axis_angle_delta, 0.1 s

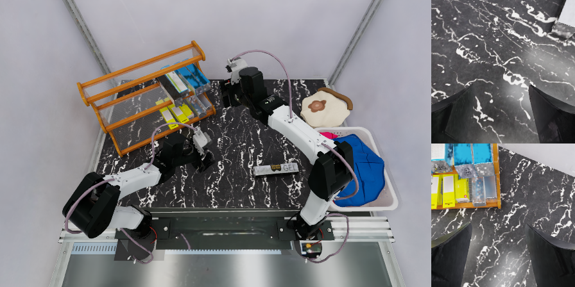R 446 -24 264, 79 44 -41, 48 -88 -2, 67. L 269 54 103, 47 -79 -40, -86 -52 0, 67. Camera -170 9 941, 51 2 -86, 1 -100 -2

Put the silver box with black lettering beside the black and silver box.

right position: -1.0 -0.1 -0.5; rotation: -0.44 0.37 0.82 3.1; gripper: 6.8
left position: -0.6 -9.0 1.4; rotation: -0.36 -0.31 -0.88 10.1; gripper: 6.8
